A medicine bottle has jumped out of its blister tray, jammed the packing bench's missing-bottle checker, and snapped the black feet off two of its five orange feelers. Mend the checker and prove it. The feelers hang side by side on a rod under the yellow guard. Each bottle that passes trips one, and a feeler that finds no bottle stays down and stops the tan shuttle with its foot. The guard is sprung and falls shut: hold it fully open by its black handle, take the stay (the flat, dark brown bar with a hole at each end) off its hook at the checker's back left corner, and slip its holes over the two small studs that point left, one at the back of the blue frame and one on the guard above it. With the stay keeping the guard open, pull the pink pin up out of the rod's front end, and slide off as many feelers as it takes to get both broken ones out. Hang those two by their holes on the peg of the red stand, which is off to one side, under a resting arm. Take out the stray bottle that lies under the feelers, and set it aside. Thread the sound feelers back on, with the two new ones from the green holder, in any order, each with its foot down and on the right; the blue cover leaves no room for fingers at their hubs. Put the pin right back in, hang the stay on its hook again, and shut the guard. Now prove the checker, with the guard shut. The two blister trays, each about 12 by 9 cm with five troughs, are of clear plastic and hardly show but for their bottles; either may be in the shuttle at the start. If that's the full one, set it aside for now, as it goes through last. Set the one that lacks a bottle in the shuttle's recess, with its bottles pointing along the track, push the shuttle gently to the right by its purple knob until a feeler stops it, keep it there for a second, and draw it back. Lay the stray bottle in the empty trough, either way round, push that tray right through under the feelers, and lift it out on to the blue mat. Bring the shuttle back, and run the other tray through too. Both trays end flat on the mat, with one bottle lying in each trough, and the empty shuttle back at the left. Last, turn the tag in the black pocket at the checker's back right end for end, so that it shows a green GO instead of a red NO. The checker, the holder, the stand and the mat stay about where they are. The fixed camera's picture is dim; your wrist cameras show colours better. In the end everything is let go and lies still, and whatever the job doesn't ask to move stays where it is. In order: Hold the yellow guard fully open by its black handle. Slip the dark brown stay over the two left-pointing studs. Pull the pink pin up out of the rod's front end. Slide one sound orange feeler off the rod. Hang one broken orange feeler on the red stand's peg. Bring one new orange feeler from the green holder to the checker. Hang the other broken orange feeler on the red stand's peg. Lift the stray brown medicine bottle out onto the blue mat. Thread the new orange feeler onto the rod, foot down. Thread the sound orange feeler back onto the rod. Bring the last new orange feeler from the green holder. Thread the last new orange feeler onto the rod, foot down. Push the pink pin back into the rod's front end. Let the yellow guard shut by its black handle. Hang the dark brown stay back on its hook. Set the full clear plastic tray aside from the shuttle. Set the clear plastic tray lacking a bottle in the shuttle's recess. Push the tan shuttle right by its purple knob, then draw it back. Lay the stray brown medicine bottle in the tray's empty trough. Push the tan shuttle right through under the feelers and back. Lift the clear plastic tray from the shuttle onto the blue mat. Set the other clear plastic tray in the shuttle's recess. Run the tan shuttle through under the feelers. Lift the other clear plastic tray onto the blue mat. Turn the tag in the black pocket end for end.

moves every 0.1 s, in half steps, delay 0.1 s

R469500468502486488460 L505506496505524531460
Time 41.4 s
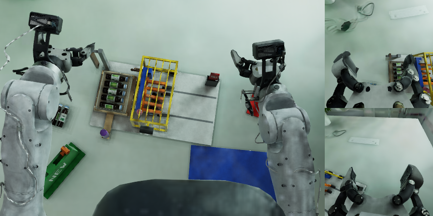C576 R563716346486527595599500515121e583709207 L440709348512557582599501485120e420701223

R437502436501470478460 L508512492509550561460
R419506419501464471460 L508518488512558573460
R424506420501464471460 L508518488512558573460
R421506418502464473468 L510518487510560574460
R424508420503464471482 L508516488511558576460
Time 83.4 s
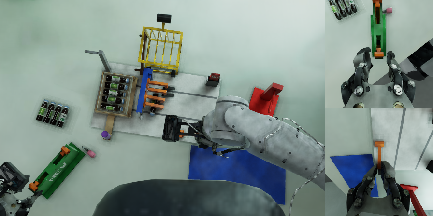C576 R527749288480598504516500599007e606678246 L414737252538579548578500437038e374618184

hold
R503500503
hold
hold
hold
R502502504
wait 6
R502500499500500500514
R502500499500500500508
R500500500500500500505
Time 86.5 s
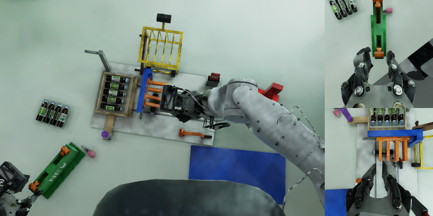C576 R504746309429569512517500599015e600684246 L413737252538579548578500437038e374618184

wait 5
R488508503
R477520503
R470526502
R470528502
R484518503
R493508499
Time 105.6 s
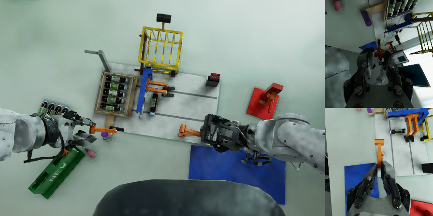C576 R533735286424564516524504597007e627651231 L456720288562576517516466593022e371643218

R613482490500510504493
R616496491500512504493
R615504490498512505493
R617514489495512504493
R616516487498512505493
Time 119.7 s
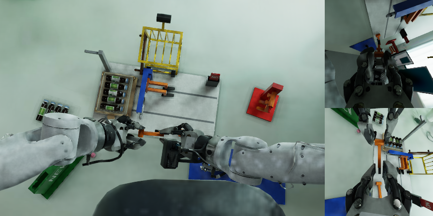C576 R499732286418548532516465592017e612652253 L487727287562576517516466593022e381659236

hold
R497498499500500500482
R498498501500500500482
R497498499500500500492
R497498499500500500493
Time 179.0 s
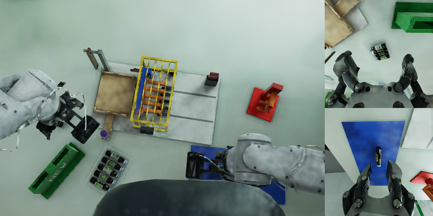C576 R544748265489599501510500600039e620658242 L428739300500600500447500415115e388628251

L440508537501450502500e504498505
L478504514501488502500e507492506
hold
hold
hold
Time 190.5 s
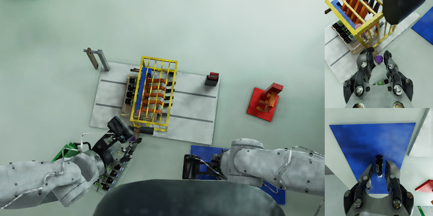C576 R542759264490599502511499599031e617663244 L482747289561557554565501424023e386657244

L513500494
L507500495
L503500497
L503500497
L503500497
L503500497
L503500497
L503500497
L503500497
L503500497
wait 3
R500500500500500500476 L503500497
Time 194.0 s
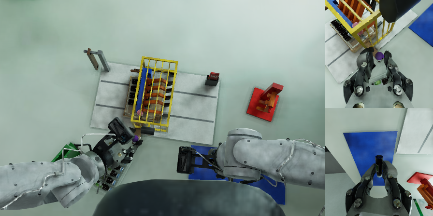C576 R537744269490599502512499599017e615658248 L481747287562558552565499424023e385656243

R425422584511500500490 L431500521498498510500
R425422584511502500490 L431500521498496510500
R425422583509502501490e428448561 L431500521498496510500
R425422583509502501490e425436558 L439500520499498507500
R428422585510500498490 L447500518499498507500e484488472
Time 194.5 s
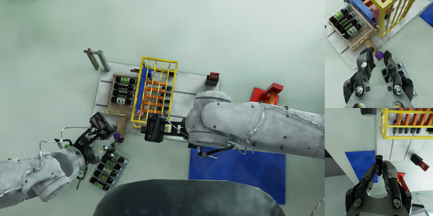C576 R517725289490599508513493599017e598652264 L467748289559564549565499424023e379650237

R431424582510502498490 L457500516499496507500e485492476
R426422580508502499490 L462498514500496504500
R420432576508502499490e408436529 L467486503
R412440575508502499490e398434522 L468476496
R414486559510500498490 L462456484
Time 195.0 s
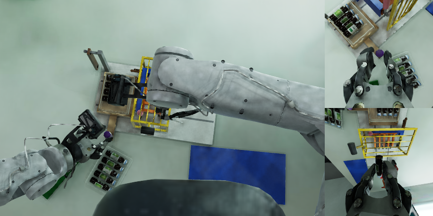C576 R495707310491598515514486598017e574640273 L459745289557567548565499424023e375645228

R407528538508502499490 L456440473
R415570506 L451434473
R423584492504500498490e413526496 L451434473
R434594487e422532490 L467460488
R438592488503500497490 L483486505
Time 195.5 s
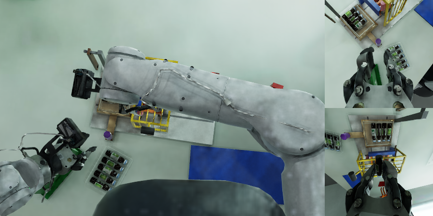C576 R476719314491598520515481597017e553642274 L451733281557567548565499424023e370638213

R437594486503502497490 L491498510
R436594484 L492500508
R458590488502502499490 L492500508
R482588493 L491500508
R498554496 L491500508
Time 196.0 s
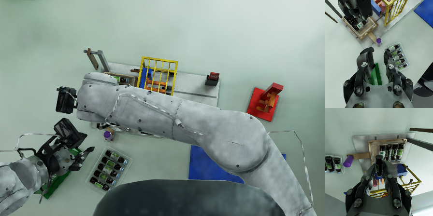C576 R462741311492597523516479596017e535654268 L450732281557567548565499424023e370637211

R501520497e497522493 L491500508
Re501512497 L491500508
L491500508
R504502500 L494498507
R505500502 L497498503
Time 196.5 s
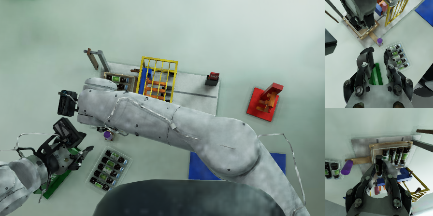C576 R461746311492597523516479596017e533658265 L450732281556567549565500424023e370637211

hold
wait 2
R500518500
R497536499500496500490
R497538497
R498528496
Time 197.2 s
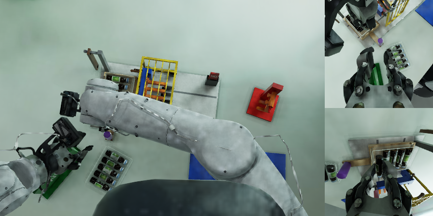C576 R461751311492597523515479597017e532660264 L449732281556567549566500425023e370637210

R499514498
R499506498
R498504496
R497502497
hold
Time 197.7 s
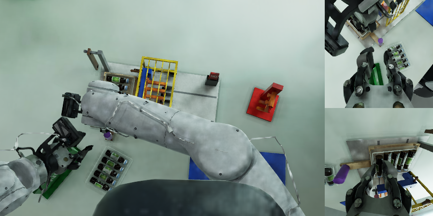C576 R461752311492597523515478596017e531662263 L449732282556567549566500425023e369637210

hold
hold
hold
R499500498500500500514
R499500498500500500506
hold
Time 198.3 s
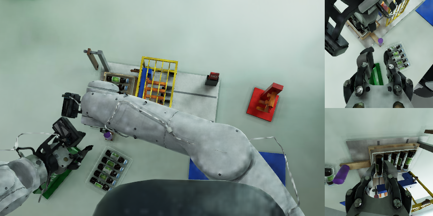C576 R461752312493597523515478596020e531662263 L449732282556567549566500425023e369637210

R498502494
R498502494
R498502496
R498472496
R498444496
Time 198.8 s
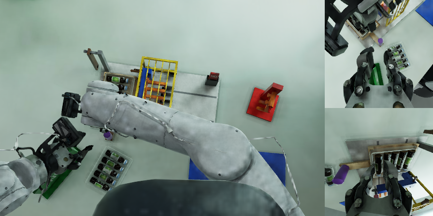C576 R461752311493597523515478596021e531661264 L449732282556567549566500425023e369637210

R499428503
R505424511
R504452509
R502480510e505502502
R505496507e504510498
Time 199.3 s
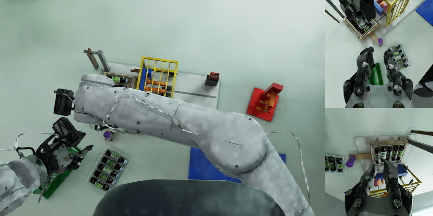C576 R461738310492597523514478597022e535655267 L449732282556567549566500425023e369637210

R503500503
R504498505
R505498507
R505498507
R505498507
R505498507
R505498507
R504498505
R502498504
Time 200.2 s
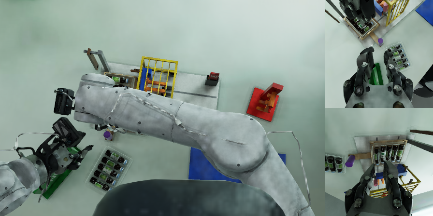C576 R461738310492597523515479597022e535656267 L449731282556567549566500425023e369637210

R502500504
hold
hold
hold
R519454520495520504540 L500500500500500500511
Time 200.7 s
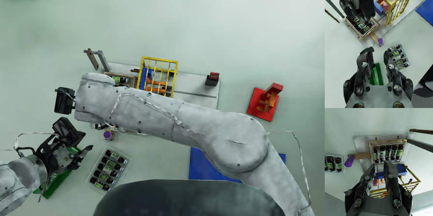C576 R461738311492597523515479597022e536655268 L449731282556567549566500425023e369637210

R539410540492540508540 L500500500500500500511
R563394549489562509540 L500500500500500500507
R575408537484572509540
R591444520480580504540
R603474506477584501528
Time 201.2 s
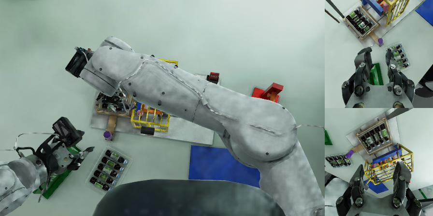C576 R478719319498599513566492575094e547648272 L449731282556567549566500425033e370638212

R607492495471586499513 L516522511
R610494496471588499500e572482510 L530542520
R609496495473588498500e577480506 L538554518499502498500
R616496502476586495500 L537556519
R611512496481576502500 L532548519500500500500
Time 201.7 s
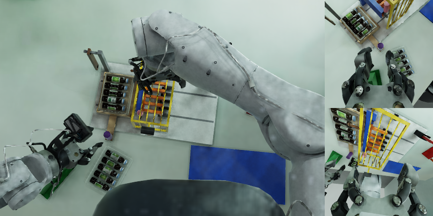C576 R502718317499599490599502512107e563646274 L455739286556566550566501425033e372641222

R611528496491564504500 L529540516
R597558493509532505500 L524532516
R602582495523518503500e610472472 L522528517
R612602493530506504500e622516459 L513516510
R589604484531492506500 L505506502
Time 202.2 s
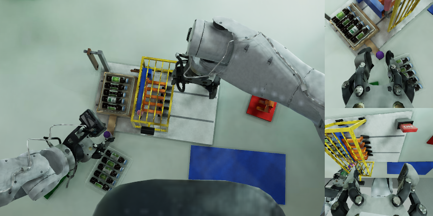C576 R524729318490599497597509479107e585641271 L461747290556566550566501425033e377648233

R537560480515492504500
R510520483
R497498497
hold
hold
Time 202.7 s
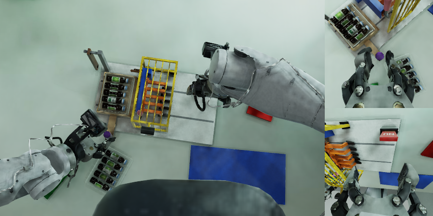C576 R532740315487599506598513484107e597646266 L462748291556566550566501425033e377648234

hold
L500500500500500500490
L500500500500500500490
L500500500500500500493
hold
hold
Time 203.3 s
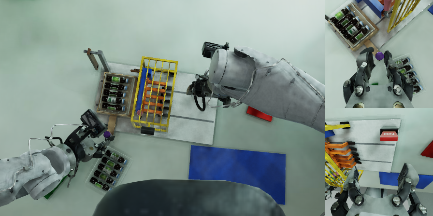C576 R532739315487599506598514484107e597646266 L462748290556566550566501425024e377648234

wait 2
L512500497503500497500
L524500494504500494500
L546502491504502494500
L562502488506502493500
L570500485505502491500
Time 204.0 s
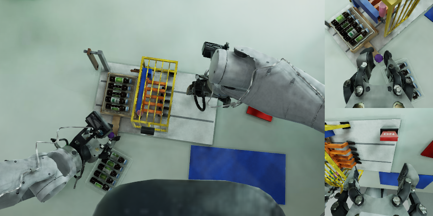C576 R532739315487599506598514484107e597646266 L467748290558562553566502425023e379651236

L570500485505502491500
L562500486501502493500
L554502488
L548502490e517528510
L548500490e519528509
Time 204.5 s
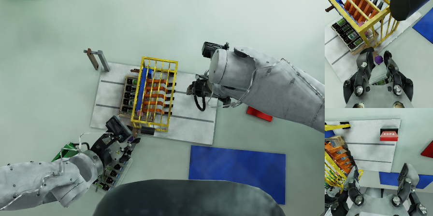C576 R532739315487599506598514484107e597646266 L482748289561558554566501425023e385658242

L527500493
L512500493
L504500494
L504500494
L502500495
L502500495
L504500494
L504500494
L502500495
L502500495
L504500494
L504500494
L502500495
L531500491
L557500486
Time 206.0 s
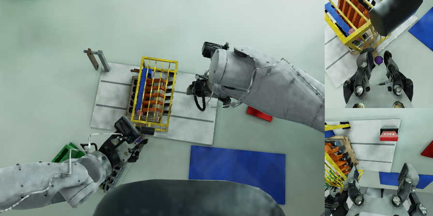C576 R532739315487599506598514484107e597646266 L487748288560558555567501425023e389662245

L575498481
L573500482
L573500482
L570500481
L571500483e543540510
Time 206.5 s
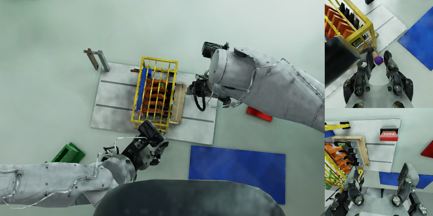C576 R532739315487599506598514484107e597646266 L503748286561558555566501425023e397668250

L571500483e545542504
L571500483
L572500484
L562500486
L552500489
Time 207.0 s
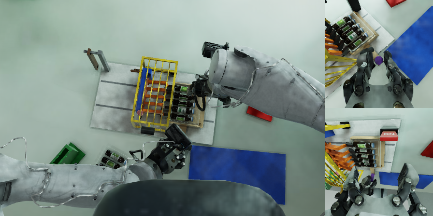C576 R532739315487599506598514484107e597646266 L520748283561558554566500425023e409676253

L540502492e528526494
L532502493e521524489
L517502495
L507500495
hold
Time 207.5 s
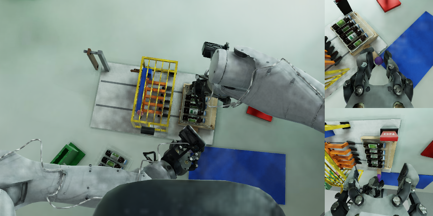C576 R532739315487599506598514484107e596646266 L527748282561558554566500425023e415681253

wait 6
R490532502497498488500
R482564503495498474500
R479576496496498480500
R485572496496498491500
R497556499e466520508
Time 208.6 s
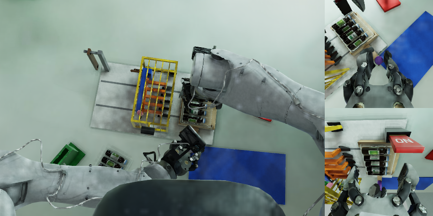C576 R529750316499600504599502484107e586650270 L527747282561558554566500425023e415681253

R497542497e475510507
R500522500
R502508499
hold
hold
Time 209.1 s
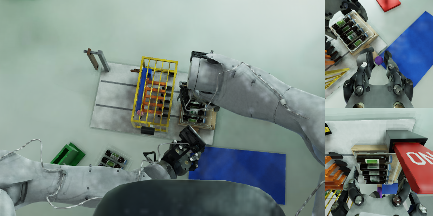C576 R529757316500600503599501484107e582653271 L527747282561558554566500425023e415681253

R499502498500500500471
R499502498500500500471
R499502498500500500480
R499502498500500500484
R499502498500500500484
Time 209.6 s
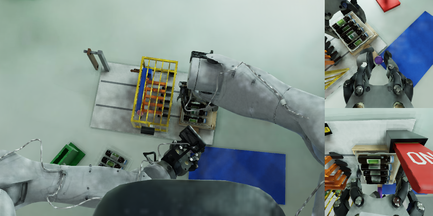C576 R529757316500600504599501484094e582653271 L527747282562558554566500425023e415681253

R499502498500500500484
R499494498
R500486500
R500474500
R500466500
R498476501e498472505
R499488503e493480505
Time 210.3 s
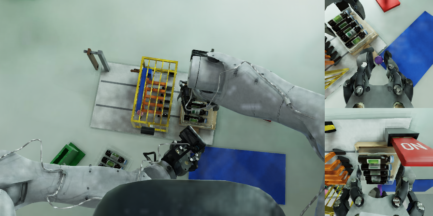C576 R529752315500600503599501484094e583650271 L527747282562558554566500425023e415681253

R502496504
R499498503
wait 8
L482500503
L462500508
R503478497 L452500514
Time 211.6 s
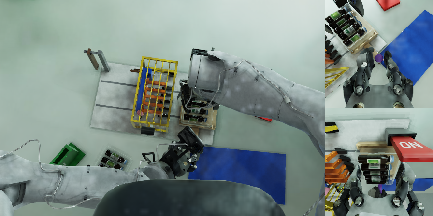C576 R529752316500600504599501484094e583646271 L524748281562558553565499424023e412680252

R504458494e507456501 L451498517
R514448483e523446497 L452498516e457492477
R528450475 L452496516e458494474
R548474451 L444496517
R559494435500498500490 L436496519
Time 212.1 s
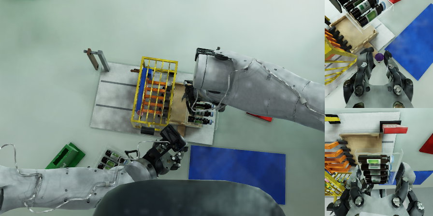C576 R533742311500600504599501485094e589639269 L514748283562558552565499424023e403677247

R563504425e566472465 L426498521
R564502427498498501490e558466464 L421498523
R567500428 L416498523
R565502428499498498490 L414498524
R562504427 L414498524
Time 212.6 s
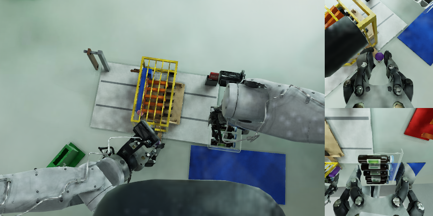C576 R548742294500600504599501487094e605633260 L496748285563558552565499424023e390669241

R562502427 L414496524e456468458
R564502427500498500490e549470446 L416496523502496504500e460468458
R562502426e543466444 L418498522499496507500
R566502426 L422498521497498508500
R562502427498500501490 L420496521498498510500
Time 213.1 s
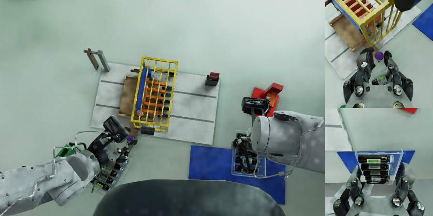C576 R565743276501600504599500489094e618629247 L477748288561561551565499424023e380661232

R557510430 L426494521498498510500
R553516436501500502490 L434496520497498508500
R532538458e510504483 L449496518498498505500
R508556479e490516526 L457496516499498507500
R506538493 L475496513
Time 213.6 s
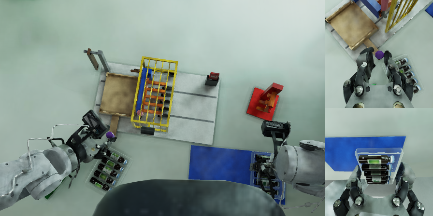C576 R576749263499600505599501489094e626629234 L462748290557566548565499424023e376654227

R501514491 L488494512
L496494511
L496494511
L496494511
L496494511
L496494511
L498494510
L499496509
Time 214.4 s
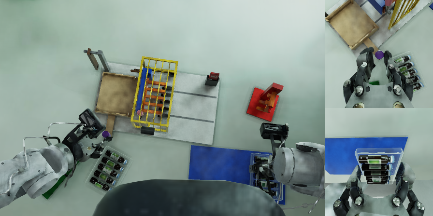C576 R576752262500600504599501489094e625630237 L460748290556568548565500424023e375653227

L499496507
L500498504
L500498504
L500498504
L500498504
L500498504
L500498504
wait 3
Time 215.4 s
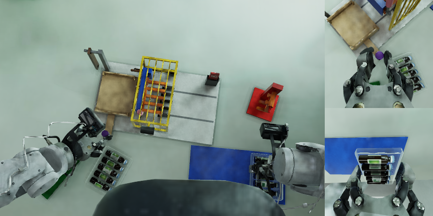C576 R576752262500600504599501490094e625630237 L460748291556567549566500425023e375653227

hold
L500500500502500499517
L500500500502500499517
L499502494497500499510
L502506488
L502506488
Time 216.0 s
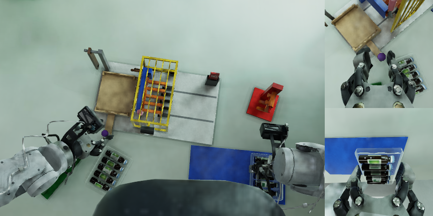C576 R576752262500600504599501490094e625631237 L459747293556566551566502425039e375652226

L502506488
L502506488
R500522500 L490474476
R500544500 L475440467
R503544497 L483446466509534511500
R503532497 L498468464519568524500
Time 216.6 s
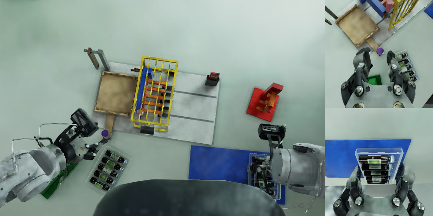C576 R576757262500600504599501490094e624633240 L457740288557567547562502422039e373647222

R500516500 L499490468522580530500
R501506502e490496513 L502500473524582531500
Re490490513 L507504475524584531500
R503500503 L510502472524586531500
R503500503 L509500475524586531500
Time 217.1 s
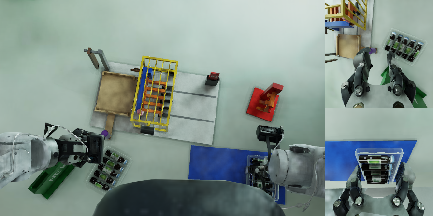C576 R576760261500600504599501490094e622634243 L458739279561577516488529405039e373644224

L510502474523586529500
L510502472523588529500e518512542
L509502470524586531500e522508547
L515502470523586529500
Re493492509 L514502468522588530500
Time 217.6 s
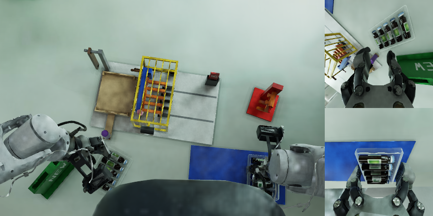C576 R576760262500600504599501490094e622634243 L459740271536593493413531461039e378644237

Re491492510 L513502468522588532500
L510502467524588531500
L509502466522588532500
L507502466522588532500
L505500476512552519500e558456558
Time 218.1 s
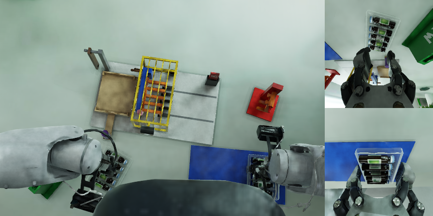C576 R576760262500600504599501490094e621633244 L461741265503600500409503541039e389639253

L501500487502516506500e526474524
hold
hold
hold
hold
L499500498500500500540
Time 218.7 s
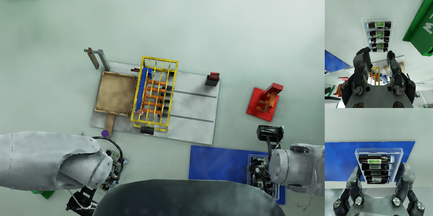C576 R576760262500600504599501490094e621633244 L461741263500600500412500547039e395634258

L499500498500500500540
L500500500500500500540
L500500500501500502540
L498500501501500502536
L500500500500500500521
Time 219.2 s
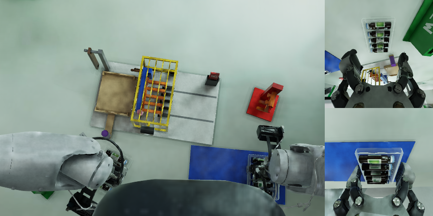C576 R576760262500600504599501490094e621633244 L461741263500600501412500548103e395634259

L500500500500500500507
hold
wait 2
L498540496
L497578493
L494582487
